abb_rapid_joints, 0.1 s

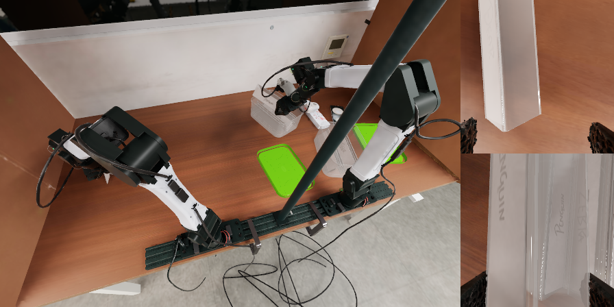R joints 9 97 71 -36 -7 -11, 408 -162 133, 45 20 -87, 38 -92 -2, 61. L joints 49 114 80 -35 16 32, 330 557 75, 44 9 -89, 23 -97 2, 75. Camera -168 234 667, 59 -16 -79, -26 -96 0
T_ROB_R: MoveAbsJ [8.8,97.1,71.3,-35.6,-7.0,-11.1], vmax, fine, tool0;
T_ROB_R: g_MoveTo 60.9;
T_ROB_L: MoveAbsJ [48.8,113.6,80.0,-35.0,15.6,32.1], vmax, fine, tool0;
T_ROB_L: g_MoveTo 75.3;

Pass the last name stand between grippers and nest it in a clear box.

T_ROB_R: MoveAbsJ [8.1,97.8,70.8,-34.5,-5.4,-9.3], vmax, fine, tool0;
T_ROB_R: g_MoveTo 56.8;
T_ROB_L: MoveAbsJ [49.9,116.5,82.8,-33.5,14.4,30.1], vmax, fine, tool0;
T_ROB_L: g_MoveTo 75.7;
